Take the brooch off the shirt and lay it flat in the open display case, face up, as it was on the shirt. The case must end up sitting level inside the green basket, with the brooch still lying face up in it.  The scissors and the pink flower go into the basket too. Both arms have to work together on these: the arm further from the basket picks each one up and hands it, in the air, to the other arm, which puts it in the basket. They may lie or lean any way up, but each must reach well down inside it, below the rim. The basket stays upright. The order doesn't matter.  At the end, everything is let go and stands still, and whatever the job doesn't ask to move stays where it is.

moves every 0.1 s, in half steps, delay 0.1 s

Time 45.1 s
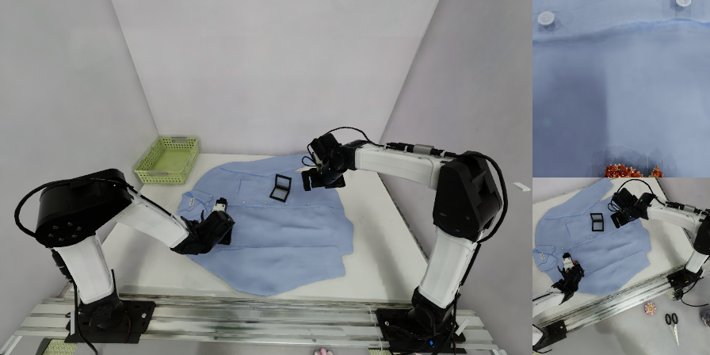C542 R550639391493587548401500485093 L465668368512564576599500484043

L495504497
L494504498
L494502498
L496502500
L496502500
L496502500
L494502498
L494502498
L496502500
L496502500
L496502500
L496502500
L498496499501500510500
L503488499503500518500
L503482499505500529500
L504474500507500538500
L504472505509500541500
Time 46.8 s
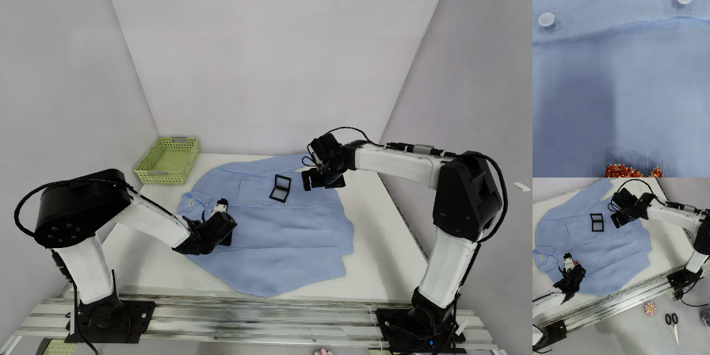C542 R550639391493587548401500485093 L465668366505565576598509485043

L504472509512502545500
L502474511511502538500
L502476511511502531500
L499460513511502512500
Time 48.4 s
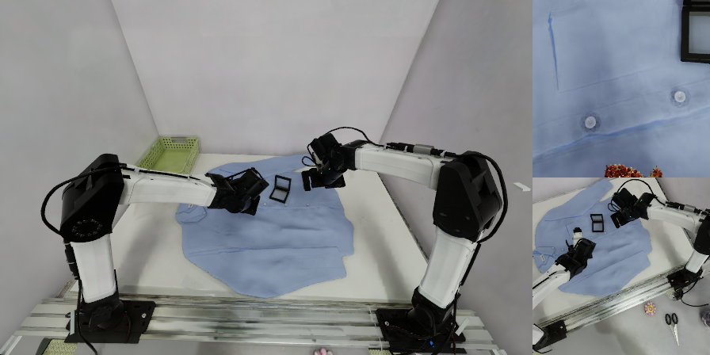C542 R550639391493587548401500485093 L489644380511572569596510473043

L593474554490520489500
L592478553489520491500
L586486555491518492500
L576492553493516493500
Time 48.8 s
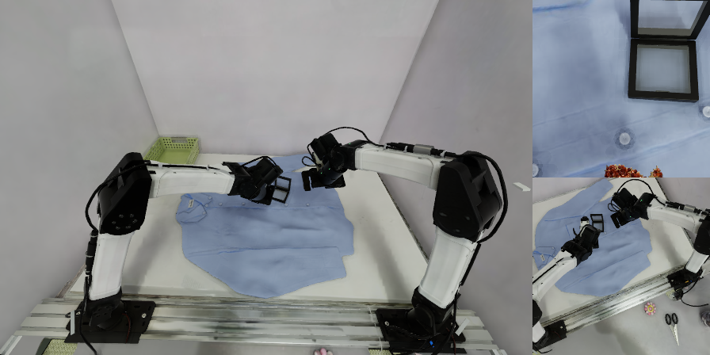C542 R550639391493587548401500485093 L504644389519575563594503467043

L563496550494516494500
L545494538496514495500
L534494536500512496500
L528490534503510495500
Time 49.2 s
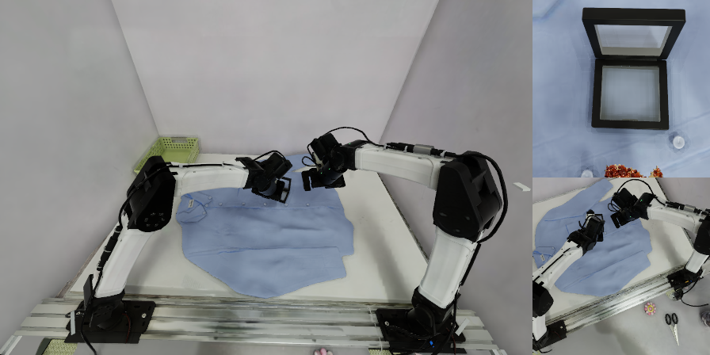C542 R550639391493587548401500485093 L510647393521578559594501465043

L531486536506510494500
L529486537507510493500
L520486529506508494500
L514486523506508494500
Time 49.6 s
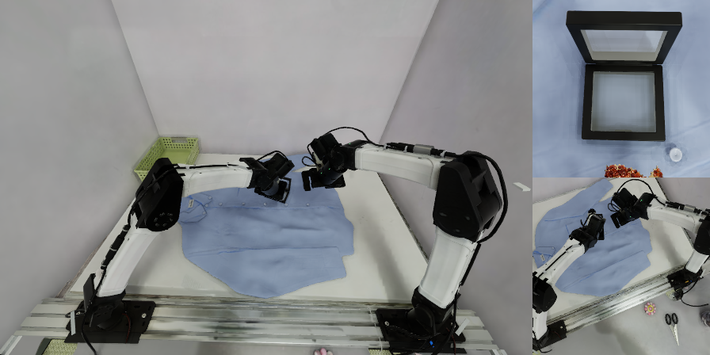C542 R550639391493587548401500485093 L511650394521579558593501464043

L513484520506508494500
L514488519506508494500
L512492519506508494500
L512492519508508495500
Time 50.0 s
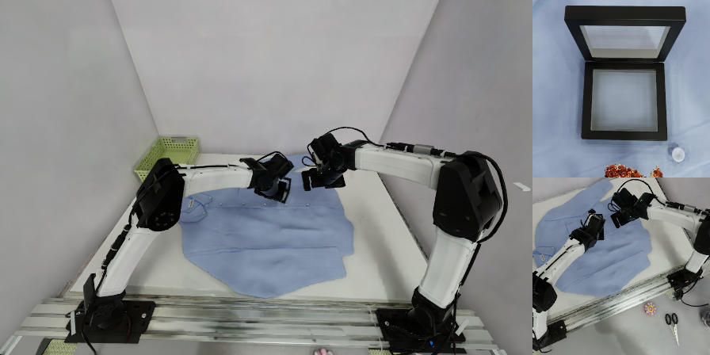C542 R550639391493587548401500485093 L511650394522579558593501464043

L512492519508508495500
L513488520508508495500
L515482521509506494500
L515482521509506494500
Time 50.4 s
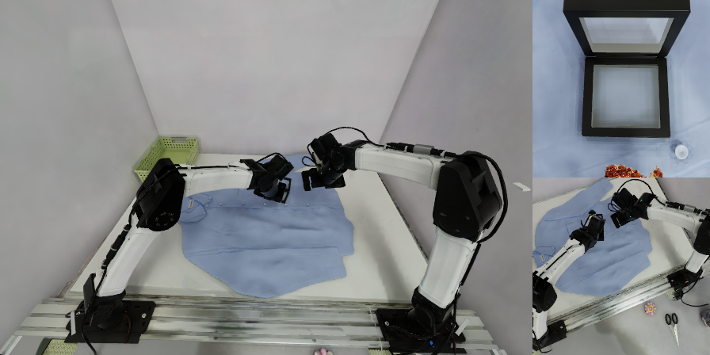C542 R550639391493587548401500485093 L511651394521579557593501464043

L515482521509506494500
L515482521509506494500
L515482521509506494500
L513484520508506495500
L511486516505504496500
L508490510502504497500
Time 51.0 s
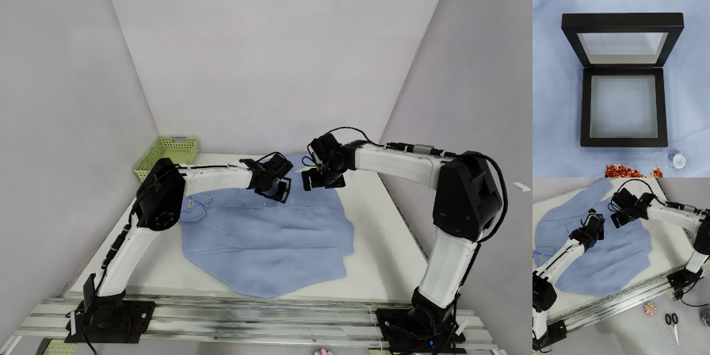C542 R550639391493587548401500485093 L511651396523578559593501462043

L510488506
L511484505503502495500
L510484506503502495500
L508484505503502495500
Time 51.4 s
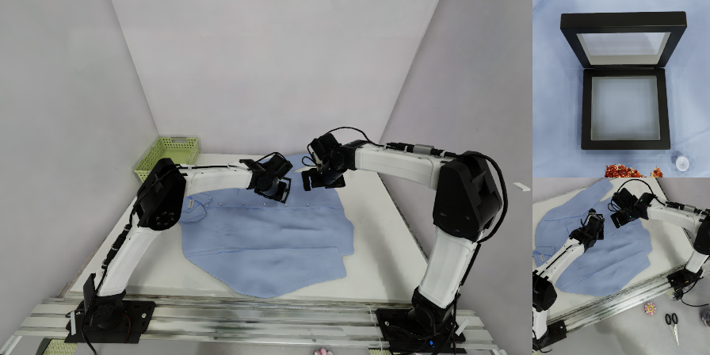C542 R550639391493587548401500485093 L512651396523578559592501462043

L507486504
L507486504
L505488503
L505488503
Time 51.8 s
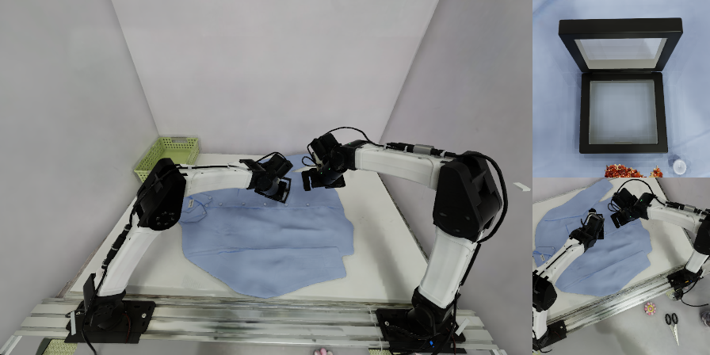C542 R550639391493587548401500485093 L512651396524577559592501461043

L505488503
L505488503
L505488503
L505488503
L505488503
L505488503
L505488503
L503488502
L503490502
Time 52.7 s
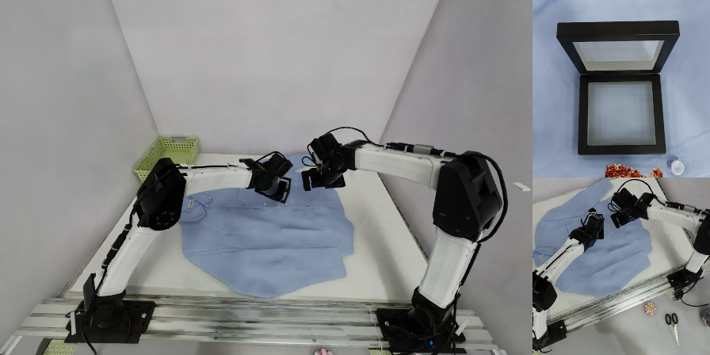C542 R550639391493587548401500485093 L513650397525577559592500461043

L502494501
L502494501
L500494500
L500494500
L500494500
L500494500
L500494500
L500494500
L500494500
L500494500
L508492517505498496500
L519490533507498493500
L529500559511496493500
L533524578513494494500
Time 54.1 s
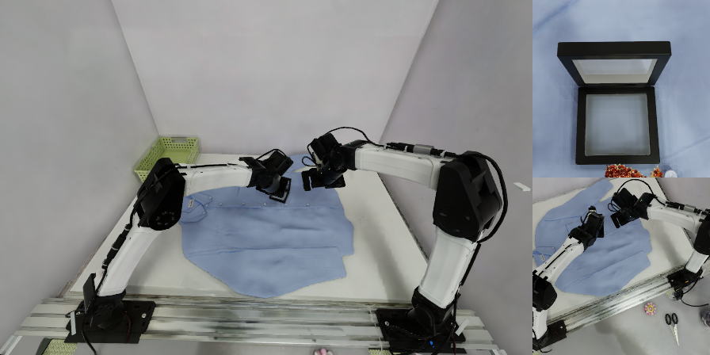C542 R550639391493587548401500485093 L515646400528573562592498461043

L521544561507496500500
L509568549505496503500
L505566536504496505500
L510544533506496502500
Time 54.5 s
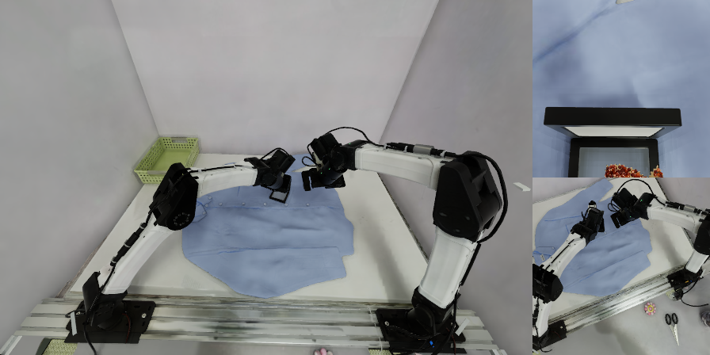C542 R550639391493587548401500485093 L518653409528572564593498463043

L506542520505496503500
L496544510501496506500
L491544504501496506500
L490548501498498506500
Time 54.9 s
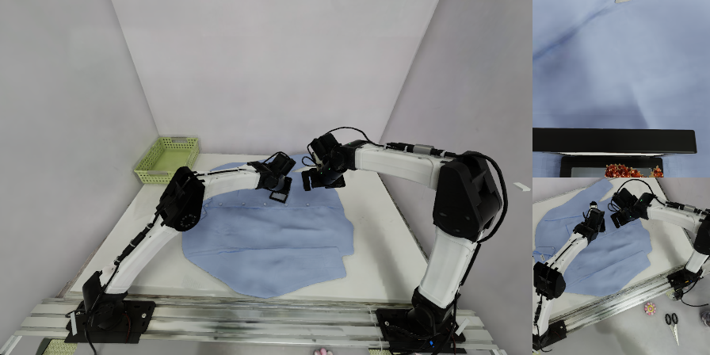C542 R550639391493587548401500485093 L520656411528570565593497463043

L487556499497498508500
L483560496496498510500
L483562494495498511500
L481562493495498511500
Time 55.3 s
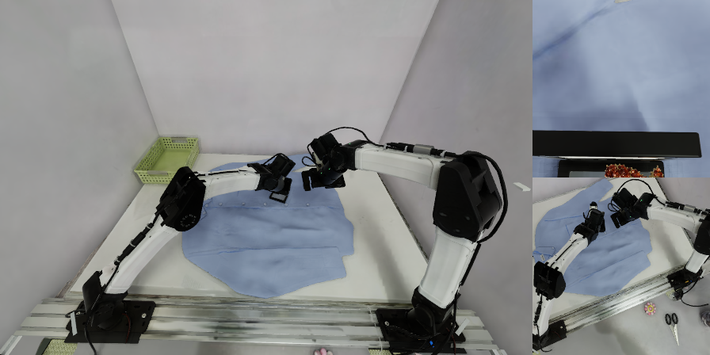C542 R550639391493587548401500485093 L519658411528570565593497463043

L483558494495496511500
L485554493495498508500
L491548492495500508500
L491542492496500507500
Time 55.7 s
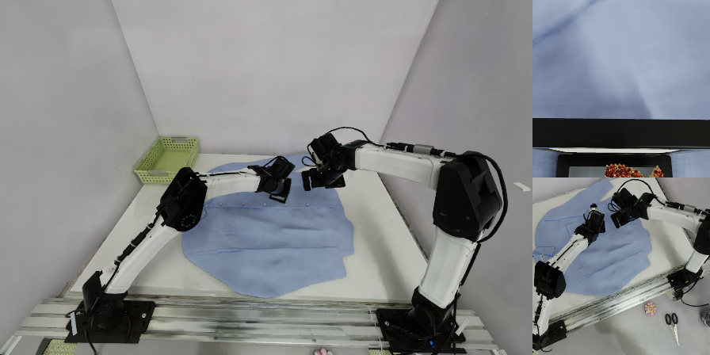C542 R550639391493587548401500485093 L519660411527571565593498463043

L490542494496498507500
L490542494496498507500
L490542494496498507500
L490542494496498507500
L490542494496498507500
L489542491495498508500
L489542491495498508500
L489540491496498507500
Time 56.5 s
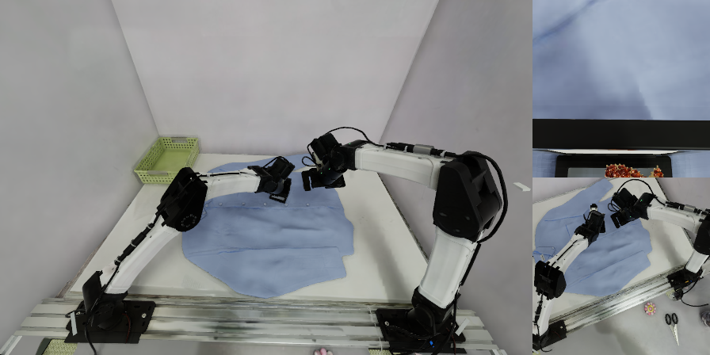C542 R550639391493587548401500485093 L519662411527571565593498463043

L490534494496498507500
L490528494497498505500
L493522496
L493522496
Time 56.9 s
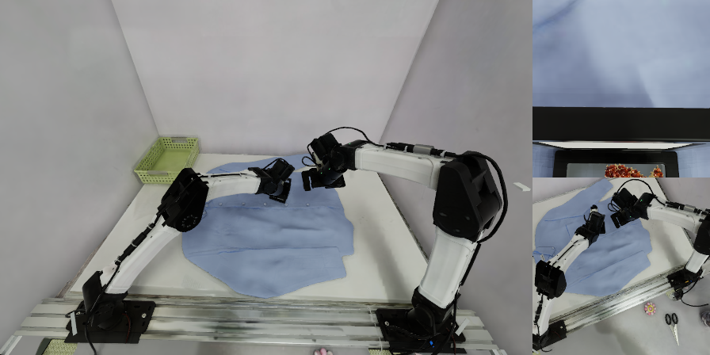C542 R550639391493587548401500485093 L519663410527572564593499463043

L493522496
L493522496
L493522496
L493522496
L493522496
L493522496
L493522496
L493520496
L495514497
L498504499
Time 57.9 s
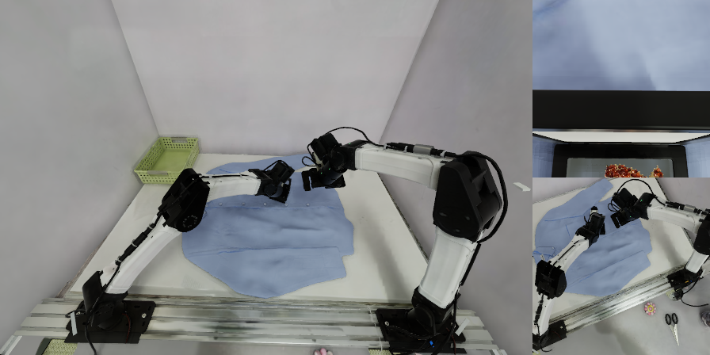C542 R550639391493587548401500485093 L518666410525573563593500463043

L500496500
L502494501
L502494501
L502494501
L502494501
L502494501
L502494501
L502494501
L502494501
L502494501500500500514
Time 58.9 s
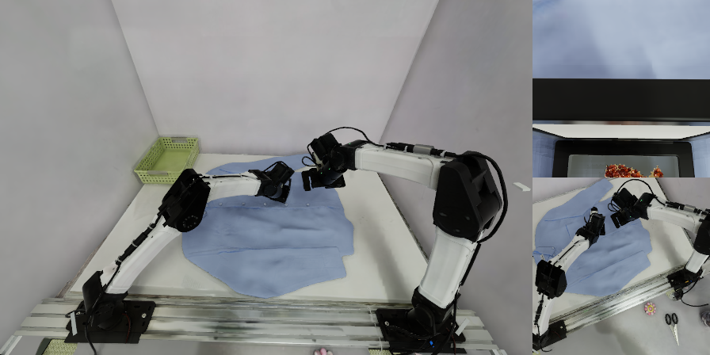C542 R550639391493587548401500485093 L518666410525573564593500463043

L503494499500500500509
L503494499500500500506
L503494499
L503494499
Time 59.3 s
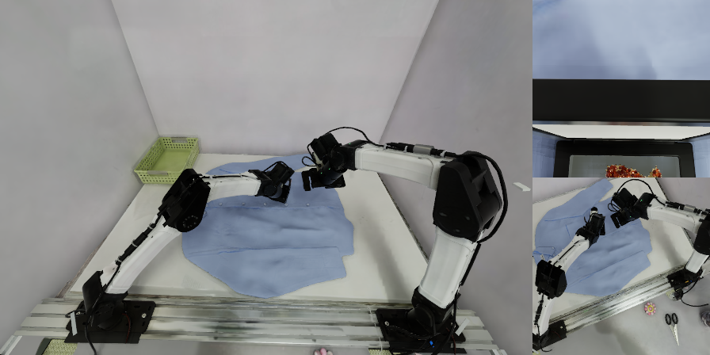C542 R550639391493587548401500485093 L517666410524573564593501464052

L503496499
L503494499
L503496499
L501496498
L501496498
L501496498
L501496498
L501496498
L501496498
L501496498
L501496498
L501496498
L501496498
L501496498
L501496498
L506446502505500492509
L510398506511500486509
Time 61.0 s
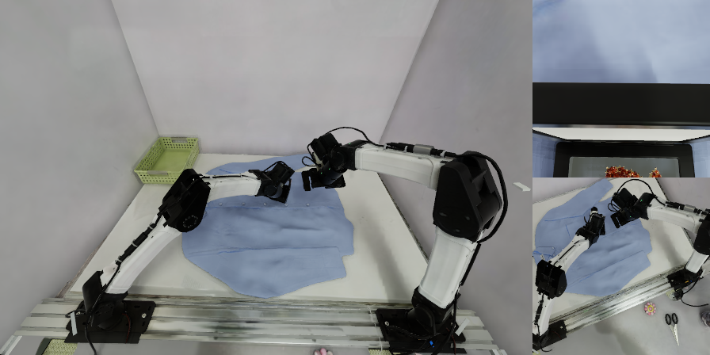C542 R550639391493587548401500485093 L518666410525573564593501464057

L510386506512500484507
L510374506513500482500
L511386509522500481533
L508410510528500482533
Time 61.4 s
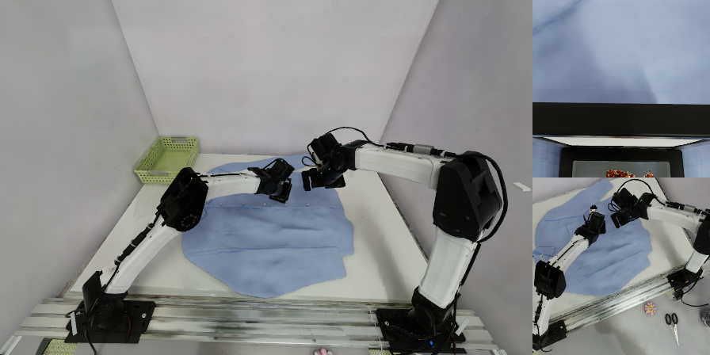C542 R550639391493587548401500485093 L518659411527569567593498464082

L505458508525500487522
L504496505520500494500
L507492507515502495500
L508498505514502497500
